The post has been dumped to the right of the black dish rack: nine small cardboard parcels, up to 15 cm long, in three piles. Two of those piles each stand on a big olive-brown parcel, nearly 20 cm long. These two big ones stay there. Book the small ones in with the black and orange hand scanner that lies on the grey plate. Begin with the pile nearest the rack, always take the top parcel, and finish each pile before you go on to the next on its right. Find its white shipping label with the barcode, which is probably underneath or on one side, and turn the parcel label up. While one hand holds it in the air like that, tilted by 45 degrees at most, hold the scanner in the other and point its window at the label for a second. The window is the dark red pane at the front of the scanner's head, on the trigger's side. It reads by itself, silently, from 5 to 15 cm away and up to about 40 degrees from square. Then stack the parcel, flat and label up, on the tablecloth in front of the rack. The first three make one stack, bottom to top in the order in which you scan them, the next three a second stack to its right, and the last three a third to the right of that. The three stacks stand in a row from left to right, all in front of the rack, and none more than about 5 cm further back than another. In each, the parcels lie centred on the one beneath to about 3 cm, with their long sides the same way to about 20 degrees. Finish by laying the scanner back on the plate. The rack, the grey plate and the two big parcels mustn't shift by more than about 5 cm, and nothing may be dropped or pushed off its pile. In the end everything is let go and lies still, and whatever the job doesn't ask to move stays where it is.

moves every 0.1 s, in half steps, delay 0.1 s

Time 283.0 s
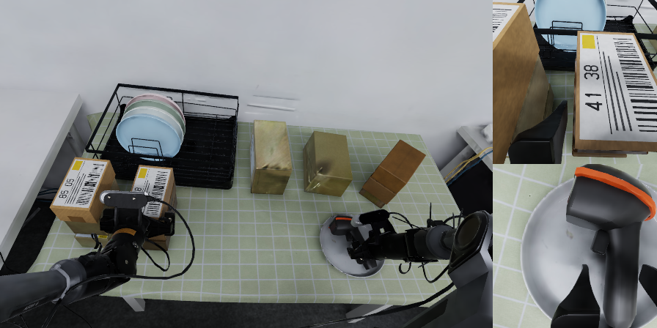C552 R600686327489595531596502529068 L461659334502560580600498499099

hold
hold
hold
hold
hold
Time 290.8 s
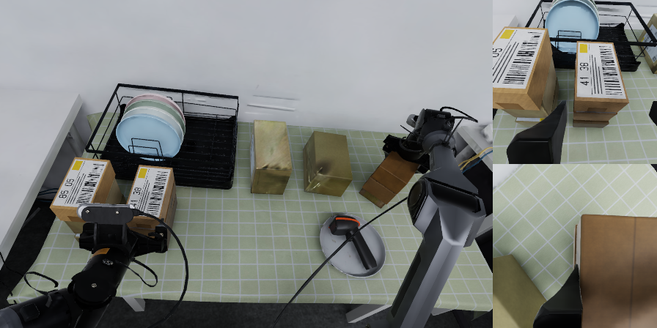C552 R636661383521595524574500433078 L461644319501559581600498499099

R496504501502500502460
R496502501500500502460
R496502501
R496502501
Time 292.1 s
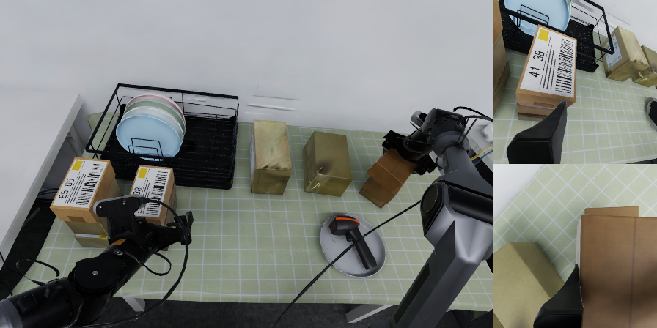C552 R623652377507593535568521430078 L481638319533559574587451500099

R444466475520508531490 L574490508479504456500
R444466475520508531490 L574490508477504458500
R442466475520508531490 L572490510477504458500
R442468475520508531490 L571490512475504457500
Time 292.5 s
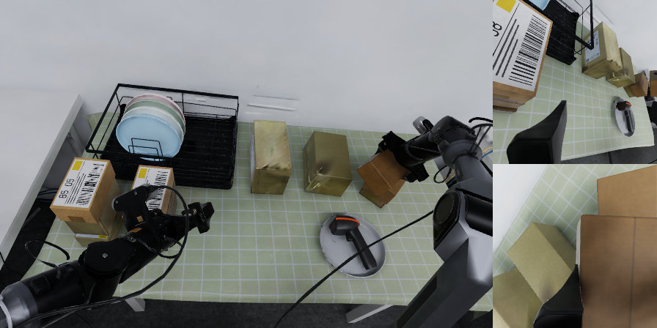C552 R614649372493591542560537429078 L491635321546557568575434504099

R442468477520508531490 L571490512473502457500
R444470477520508531490 L571488512472504461500
R444470477518508529490 L571486514472504461500
R442470475518508529490 L569486513467504462500
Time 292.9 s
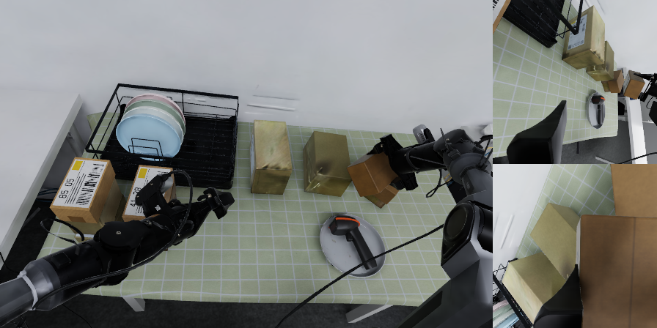C552 R604647366479584549547553430078 L503632323560553560558419513099

R442470475518510531490 L569484513469506464500
R442472475518510531490 L567484511467506466500
R442472477518510531490 L567484511468508468500
R442472477518510529490 L567484513466508468500
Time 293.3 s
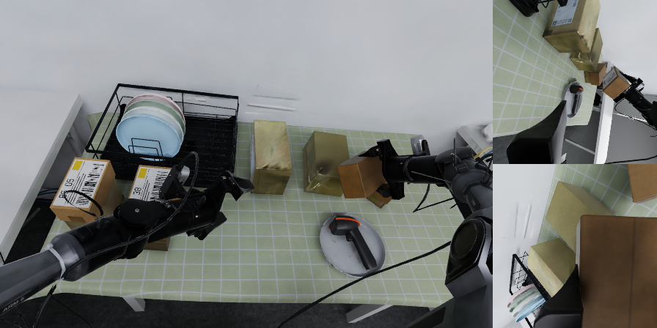C552 R593644361467576557532565431078 L514628326572548549540412527099

R442472475518510531490 L567484513468508470500
R442472475516510530490 L567484513466508470500
R440472474516510530490 L567484513465508472500
R440472474516510530490 L566488515467508474500
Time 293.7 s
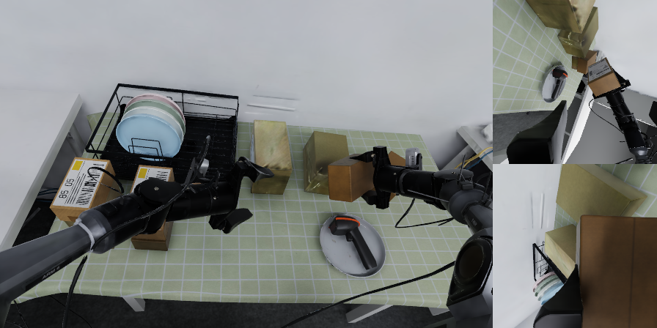C552 R584642356459565564515574435078 L525623329582542539525412541099

R438472474516508530490 L564490514468506477500
R456476484512504519490 L543498510479504485500
R458478485513504517490 L537504508486504491500
R458478485513502517490 L537508510489504495500
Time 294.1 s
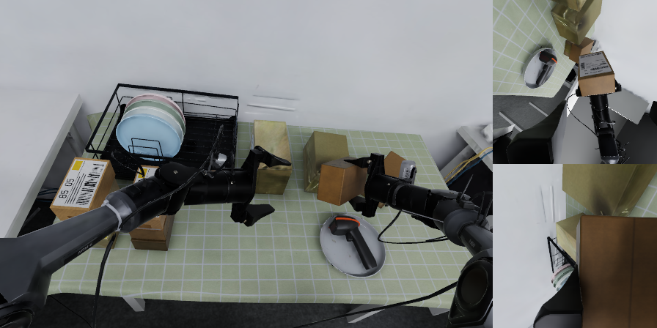C552 R576640351455554571499579439078 L534621332587537532517416552099

R456480484510502519490 L539510511489504495500
R467480491509500514490 L530512503492504498500
R471480492508500512490 L523514499
R471482492508498510490 L521514498
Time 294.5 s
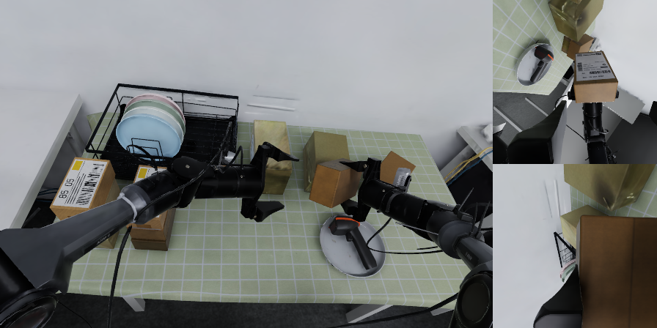C552 R573639350454549574492580441078 L538622334588536531515418555099

R469482491508498510490 L518514500
R471482492508498510490 L518516500
R473482492508498510490 L516516500
R473482492508498510490 L516516502
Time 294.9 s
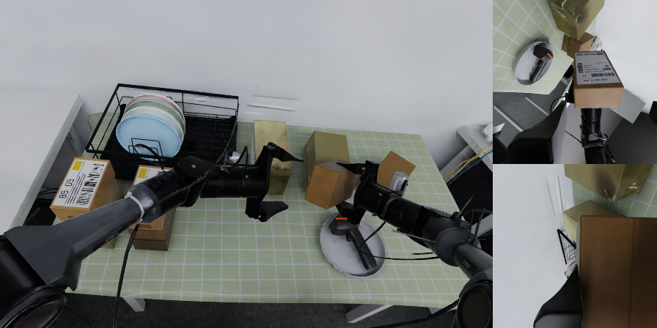C552 R569638348453546576486581443078 L540623334588536530515418555099

R475482492508496510490 L516514502
R479482495507496506490 L510514502
R482482498507494504490 L506512501
R484484498505494503490 L504510501
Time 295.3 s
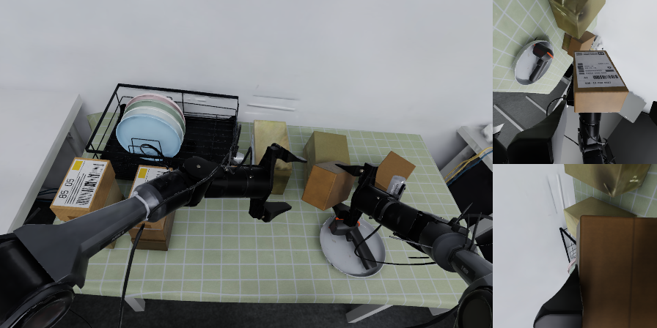C552 R568638347453544577484581444078 L542623334589536529516418555099

R488486499505494503490 L504510501
R486486499505494503490 L504510501
R486486499505494503490 L502510500
R488488499503494503490 L502506500
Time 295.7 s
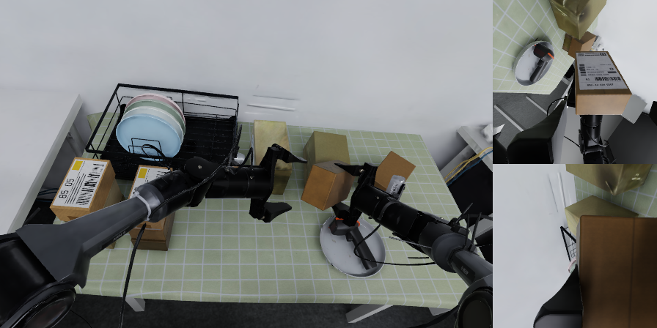C552 R567637347452542577484582445078 L542624334588537529516418555099

R492492498
R496494499
R500496502
hold
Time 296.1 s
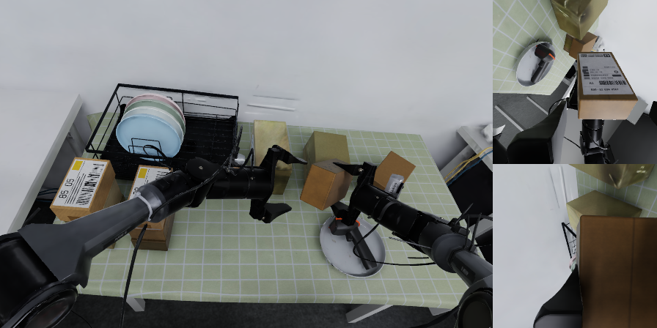C552 R566636347450541576484582445078 L542624334588537529516418555099

hold
hold
hold
hold
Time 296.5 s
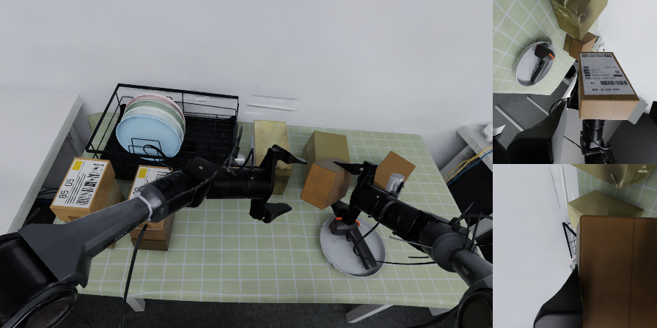C552 R566636347450541576484582445078 L542624334588537529516418555099

hold
L515496499
L531492499
L537490498
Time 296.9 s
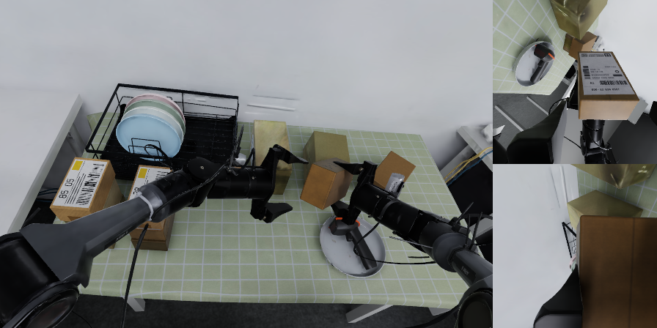C552 R566636347450541576484582445078 L544624334588537529517418555099

L533492499
L522498503
L515504505
L511506505
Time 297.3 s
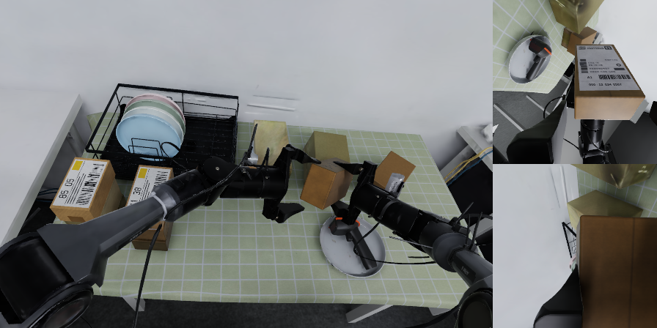C552 R566636347450541576484582445078 L549623334588537528517418555099

L511506505
L519508506
L528510510
L536514512498500498500
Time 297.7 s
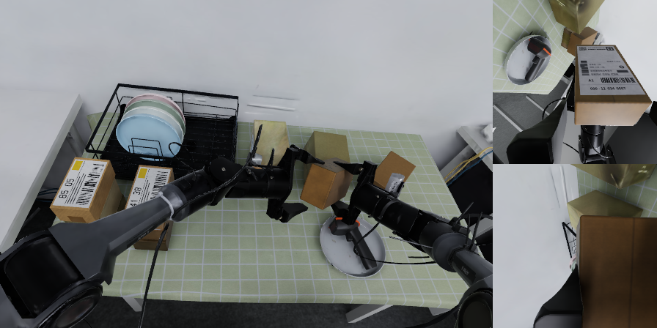C552 R566636347450541576484582445078 L552624335588537528517418555099

L537516510
L531514509498502498500
L525510508
L519506506
